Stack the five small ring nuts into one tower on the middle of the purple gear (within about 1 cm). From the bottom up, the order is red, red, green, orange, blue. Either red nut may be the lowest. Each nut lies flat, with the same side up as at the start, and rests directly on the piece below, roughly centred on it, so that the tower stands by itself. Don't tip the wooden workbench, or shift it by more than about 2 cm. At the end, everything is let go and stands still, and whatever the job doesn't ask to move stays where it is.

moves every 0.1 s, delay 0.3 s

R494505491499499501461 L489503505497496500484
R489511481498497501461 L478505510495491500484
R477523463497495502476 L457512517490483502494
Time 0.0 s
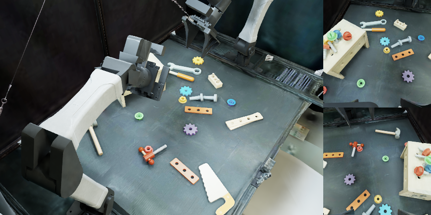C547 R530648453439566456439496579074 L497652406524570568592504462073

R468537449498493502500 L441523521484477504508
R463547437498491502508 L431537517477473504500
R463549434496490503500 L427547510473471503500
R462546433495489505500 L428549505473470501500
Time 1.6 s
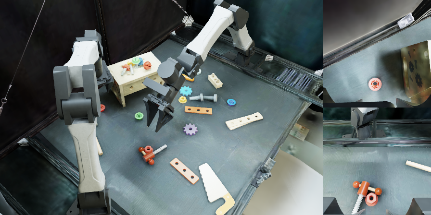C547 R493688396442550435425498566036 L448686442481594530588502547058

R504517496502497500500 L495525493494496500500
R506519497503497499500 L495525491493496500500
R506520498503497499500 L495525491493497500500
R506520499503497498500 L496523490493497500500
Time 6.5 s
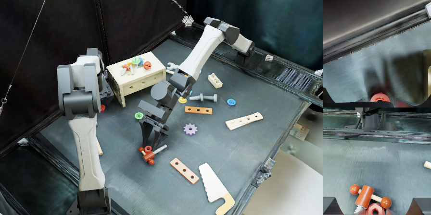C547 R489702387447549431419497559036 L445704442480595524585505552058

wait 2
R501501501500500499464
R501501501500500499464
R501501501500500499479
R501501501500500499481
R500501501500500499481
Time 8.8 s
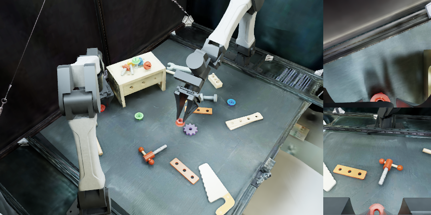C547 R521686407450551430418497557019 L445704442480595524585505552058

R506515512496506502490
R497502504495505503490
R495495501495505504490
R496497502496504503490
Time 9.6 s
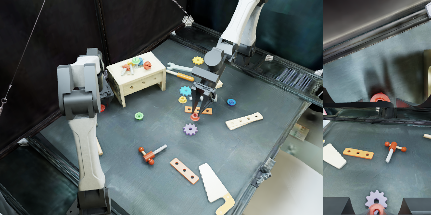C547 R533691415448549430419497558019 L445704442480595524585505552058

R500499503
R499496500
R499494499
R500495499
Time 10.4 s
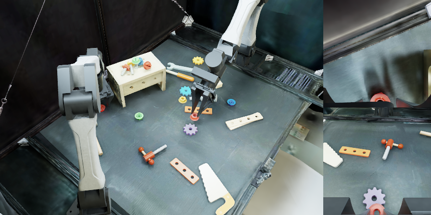C547 R532693417445550433421497561019 L445704442480595524585505552058

R500498500
hold
hold
hold
R496501492
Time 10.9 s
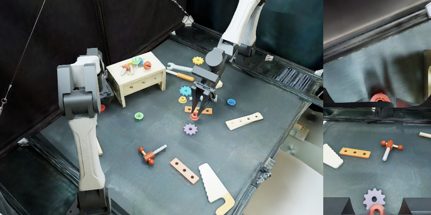C547 R532692417445549432421497561019 L445704442480595524585505552058

R492501484
R489502477
R486502471
R490506478
R493508487
R496510494
R496510495
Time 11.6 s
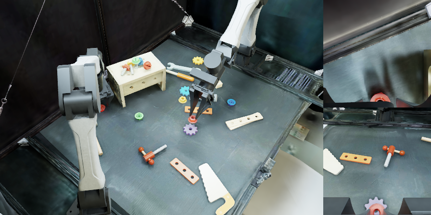C547 R530691412445547431421497561019 L445704442480595524585505552058

R496510495
R496511495
R496516495
R496521495
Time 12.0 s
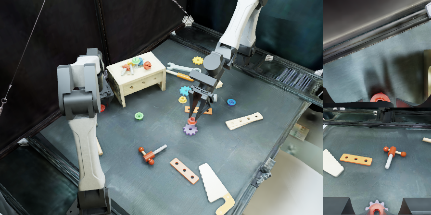C547 R530691411445547431421497561019 L445704442480595524585505552058

R496523495
R497524497
R498520498
R499518500
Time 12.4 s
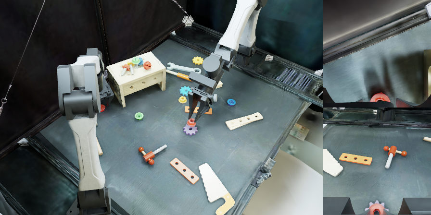C547 R529693410445547431421497561019 L445704442480595524585505552058

R500516500
R500517501502500498490
R500517501503500498490
R501518502503500498490
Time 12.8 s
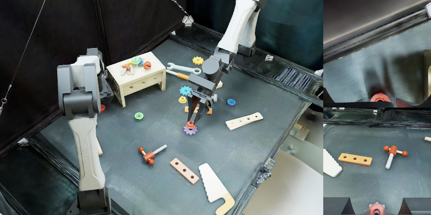C547 R529694409445546430421497561019 L445704442480595524585505552058

R501516502503500498490
R501509502
R500502500
hold
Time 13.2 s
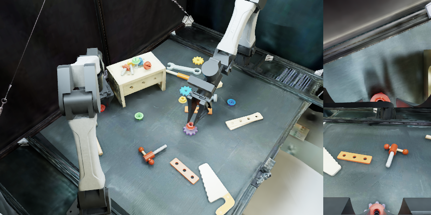C547 R529697409445548431421497561019 L445704442480595524585505552058

hold
R499501500
R499503500
R500503500500500500540 L500500500500500500460
R500504500500500499540 L500500500500500500460
R500503501501500499540 L500499500500500500460
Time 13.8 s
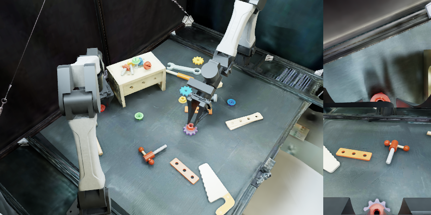C547 R529699409446548431420497561019 L445704442480595524585505552058

R500502501500500499521 L500500500500500500471
R500502501 L500500500500500500471
R500502501 L500500500500500500471
hold
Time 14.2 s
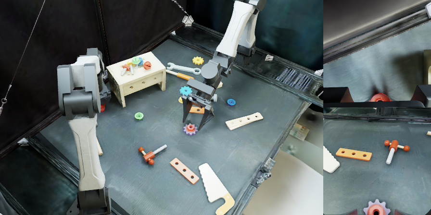C547 R529699409446548431420497561064 L445704442480595524585505552030

R501494500499500501500 L503488496502501501490
R500486499497500502500 L506477491504501502490
R499475499496500503500 L514456481507504503490
R498463499494500504500 L522436477511507505490
R499440508493500505500 L536431471511514505490
R500423518492500505500 L544437466510519504490
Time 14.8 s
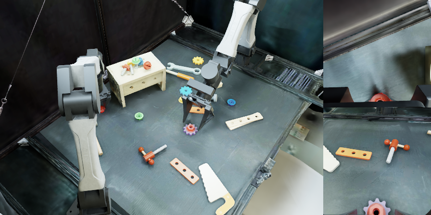C547 R529699410446549431421497561064 L445703440479595523585506552030

R504425540497500502500 L555461462503526502490
R507441558504500498500 L562482459497530501490
R513470575513499492493 L570497465492533500490
R519494583520497488493 L575503469490534500490
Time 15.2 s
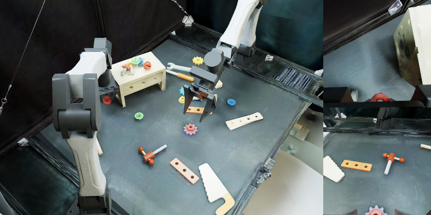C547 R528683411443540428421498561064 L458682431480590539592503540030

R524508587523495485500 L578504476490535499490
R528511588523494484500 L580503482490534499490
R529508582519493486500 L581504489492534499490
R529502574516493488500 L582506493493533499490
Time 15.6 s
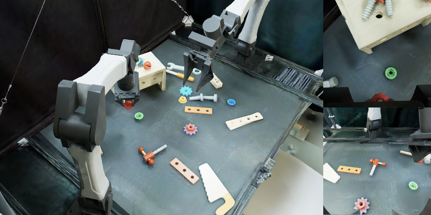C547 R527667431441544432424498565057 L481679419491591539600506507030

R527498555511492492500 L581509490493533500490
R524496539508492494500 L580509489495533500490
R519493520504491497500 L572516490496530499490
R514490509502492499500 L564524491497526499490
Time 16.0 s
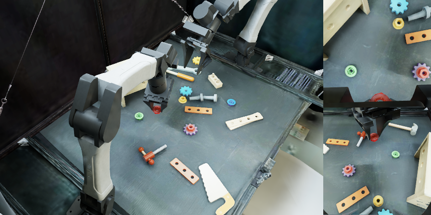C547 R530671457447562443425497566058 L506680412504594534596507471030

R509487503500494502500 L542529495497518499490
R506485501499495503500 L527530500498511498490
R504484501499496504500 L517519505500506497490
R504484501499496503500 L513512507501504496490
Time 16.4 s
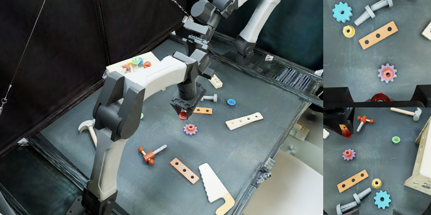C547 R534673464453569444422498563058 L527684407511595528583507444030

R502486501499497503500 L510511506500503497490
R500490500 L509511505500502497490
R500497500 L509512503499502497490
L509512503499502497490
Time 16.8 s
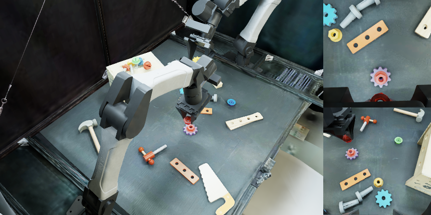C547 R535671464454568443421497561058 L530688406513595528579507439030

L507511502
L504508500
L502504500
hold
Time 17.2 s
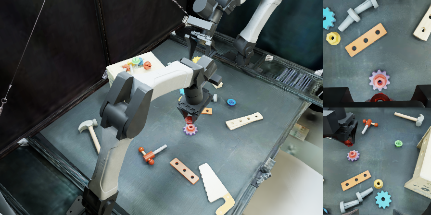C547 R536669464454567442420497560058 L532689407515595528579505439030

hold
hold
hold
hold
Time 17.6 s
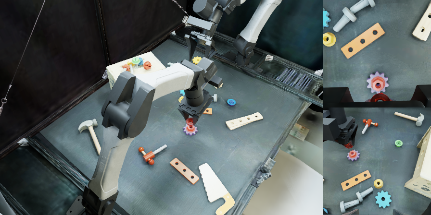C547 R536669464454567442420497560058 L532691407516595527578504438030

L502500505
L504501511
L505501511
L504499510
L501495506
L501493506
L501501506
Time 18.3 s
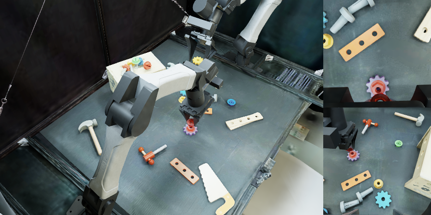C547 R536669464454567442420497560058 L533693408515596525578504437030

L501508506
L501513506
L499517504
L499513503
L499507504
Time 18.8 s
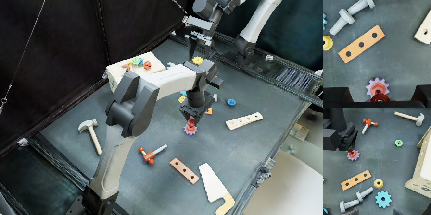C547 R536670464454567442420497560058 L534694408516595526578504437030

L499502504
L499500504
L498501503
L498501502
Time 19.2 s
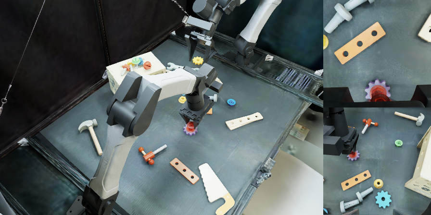C547 R536670464454567442420497560058 L534698408516595526578504437030

L498501502
hold
hold
hold
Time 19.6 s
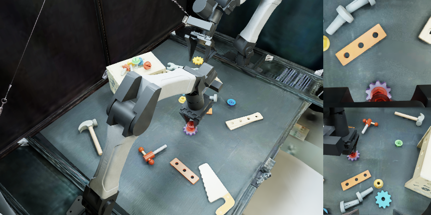C547 R536670464454567442420497560058 L534698409516595527578504438030

hold
L500502499
L500504500
L500504500500500501529
L500503500500500500529
L500501500500500500527
L501500500500500500507
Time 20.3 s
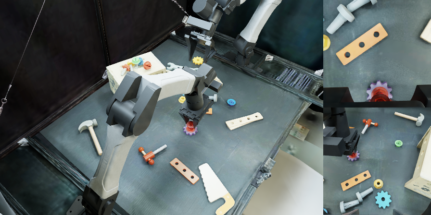C547 R535670464454567442420497560058 L534699409516595527578504438030

hold
hold
hold
hold
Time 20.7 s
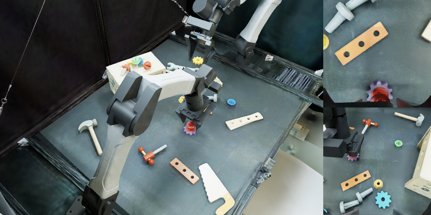C547 R535669464454567442420497560058 L533699409516595526578504438058

L501491501502500499500
L502484502503500498500
L498471504505501496500
L495460506507502495500
L472450512507507494500
L449442518507512494500
L426450519504516497500
L415465516500519501500
L414484508496523505500
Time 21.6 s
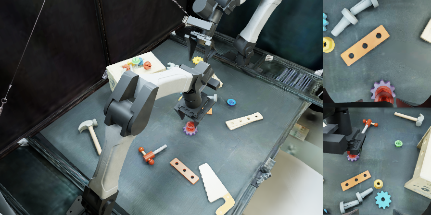C547 R535669464454567442420497560058 L530695412519594528576504435058

L417494501493525507500
L429505499494524505500
L440514501496521503500
L465521499498516501500
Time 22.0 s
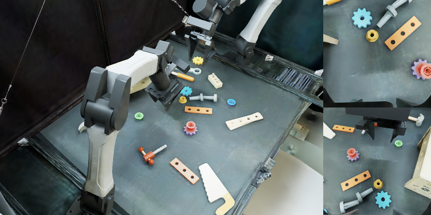C547 R535669464454567442420497560058 L502686422523593528569505428058

L484529494497512501500
L498523492497508500500
L505512497500506499500
L506501502502504499500
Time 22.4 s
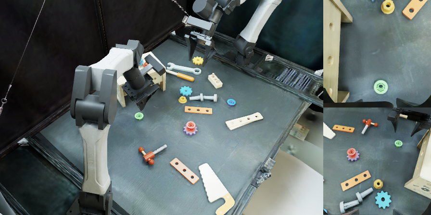C547 R535669464454567442420497560058 L481690423523595522558504419058

L505498503503503499500
L505498501
L504497500
L504498499
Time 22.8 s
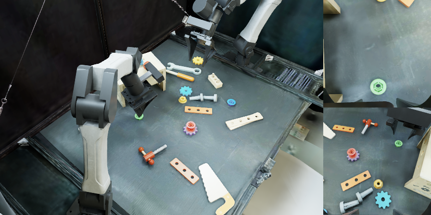C547 R535669464454567442420497560058 L480695422524595518554502416058

L503497498
L502497499
L501496500
L500496500
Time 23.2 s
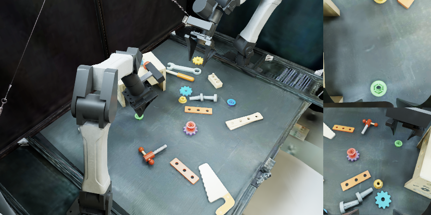C547 R535669464454567442420497560058 L481695422525595518553502415058

L500496501
L500496501
L500496501
L502497504
L504498507
L504499506
L503500507
L502507507
L501513507
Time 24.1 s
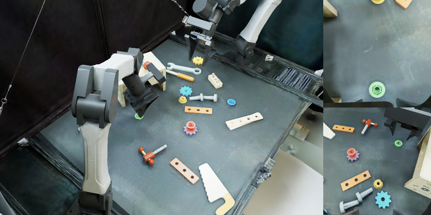C547 R535669464454567442420497560058 L482696421525595518552502415058

L500521506
L500528502
L499529500497498501500
L499528500497498501500
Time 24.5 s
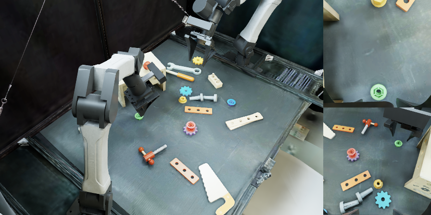C547 R535669464454567442420497560058 L482696423526595520552504414058

L500523502497499501500
L499521500496499501500
L499518499496499501500
L499517498496499501500
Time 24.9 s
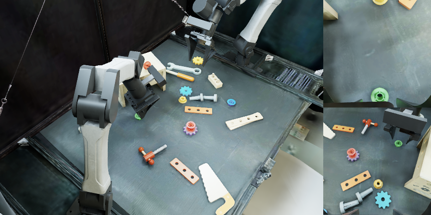C547 R535669464454567442420497560058 L483700423526594522552505415058

L499516498496499501500
L499516497495499501500
L499515496496499501500
L499509497497499501500
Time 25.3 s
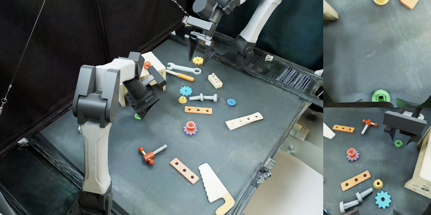C547 R535669464454567442420497560058 L483701424526594522552506415058

L499502499
hold
hold
L499499501500499500460
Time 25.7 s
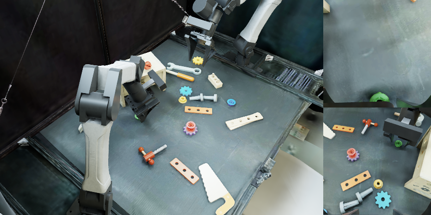C547 R535669464454567442420497560058 L482705423525595518552503414058

L499499501500499500460
L499499501500499500460
L499499501500499500471
L499499501500500500471
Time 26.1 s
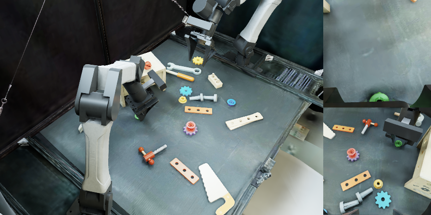C547 R535669464454567442420497560058 L483705423525595518552503415037

L499499501500500500471
L501487501501500499490
L502475502502500498490
L513454499503498496490
L523434496504496494490
L543429486504493495490
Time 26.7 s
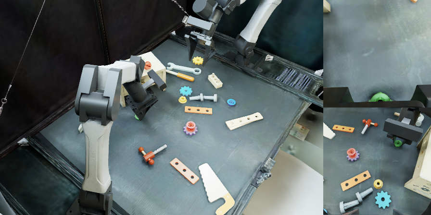C547 R535669464454567442420497560058 L483704423525595518553502415030

L559428477504491496490
L569443469501488499490
L569459465498485502490
L563473465496482504490
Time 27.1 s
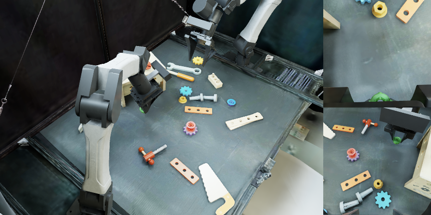C547 R535669464454567442420497560058 L491693423527594522556503417030

L559481466496480506490
L548501473496482506490
L539520477496484506490
L516531485496487506490
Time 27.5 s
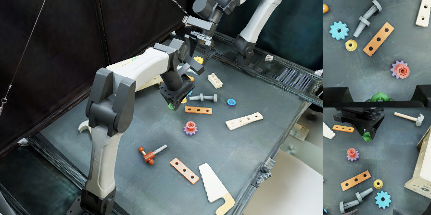C547 R535669464454567442420497560058 L518680414528593524561503421030

L503530495498490504490
L495519503501492502490
L495510505502495501490
L497504507503497500490
